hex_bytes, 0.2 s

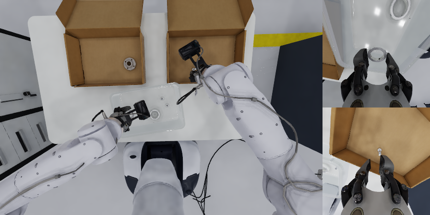R 143 621 27, -11 97 19, 86 0 51, 22. L -141 620 -155, 13 99 6, 35 1 -93, 47. Camera 710, 1 98 -19, 100 -1 0

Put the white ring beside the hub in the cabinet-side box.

8027CA7D08068037EACC380C7B67AB813817798FE2
